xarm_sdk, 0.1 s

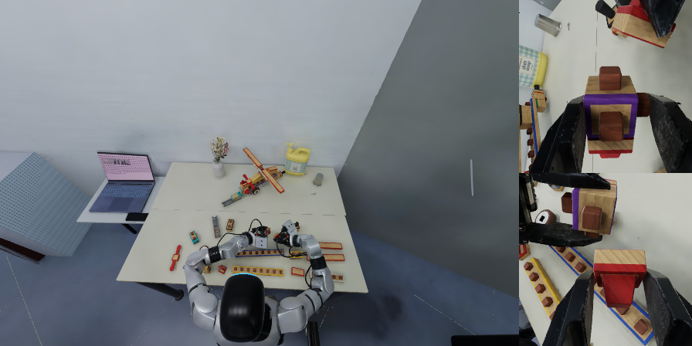R 326 -118 122, 33 72 -61, 65 -64 -40, 31. L 353 -59 123, 52 -71 -48, -69 -1 -72, 42. Camera -57 -44 1066, 65 2 -76, 3 -100 -1
right.set_servo_cartesian([326.1, -118.3, 121.7, -146.4, -43.3, 21.2])
right.set_gripper_position(323)
left.set_servo_cartesian([352.7, -58.8, 122.6, -123.7, -29.5, -125.5])
left.set_gripper_position(437)

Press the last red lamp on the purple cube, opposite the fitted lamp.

right.set_servo_cartesian([325.4, -118.5, 122.0, -145.7, -43.2, 20.9])
right.set_gripper_position(0)
left.set_servo_cartesian([354.7, -65.7, 117.0, -117.9, -20.5, -129.4])
left.set_gripper_position(0)
